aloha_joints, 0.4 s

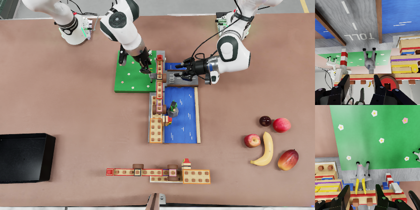R joints 37 10 16 -127 11 150 137, 334 -25 167, -1 26 -97, -100 3 2, 49. L joints -34 8 3 -144 -92 126 -33, 341 126 142, -15 -85 -51, 98 -18 1, 47. Camera 855 34 1047, -33 -1 -94, 0 100 -2
[-0.591, 0.137, 0.048, -2.506, -1.609, 2.199, -0.571, 0.52, 0.652, 0.178, 0.287, -2.218, 0.191, 2.623, 2.396, 0.54]

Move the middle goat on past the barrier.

[-0.591, 0.137, 0.048, -2.506, -1.609, 2.199, -0.571, 0.51, 0.668, 0.215, 0.274, -2.213, 0.153, 2.663, 2.415, 0.54]
